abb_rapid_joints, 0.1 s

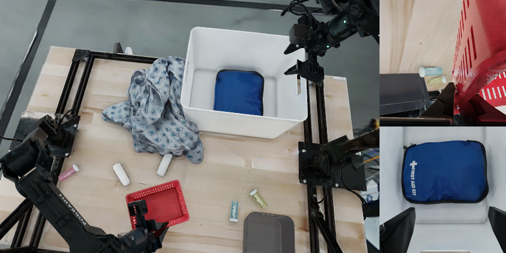R joints -59 87 93 -84 -22 -59, 225 -264 276, 0 42 -91, 100 0 0, 64. L joints -41 130 110 -59 -43 124, -238 28 133, 42 -57 -71, 90 38 23, 3. Camera -230 -25 873, 36 3 -93, 11 -99 2
T_ROB_R: MoveAbsJ [-59.3,86.8,93.2,-84.0,-21.5,-59.1], vmax, fine, tool0;
T_ROB_R: g_MoveTo 64.4;
T_ROB_L: MoveAbsJ [-40.7,129.5,109.8,-59.0,-43.4,123.6], vmax, fine, tool0;
T_ROB_L: g_MoveTo 2.8;

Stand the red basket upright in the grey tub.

T_ROB_R: g_MoveTo 64.3;
T_ROB_L: MoveAbsJ [-39.2,129.9,111.2,-56.8,-43.9,127.8], vmax, fine, tool0;
T_ROB_L: g_MoveTo 0.0;
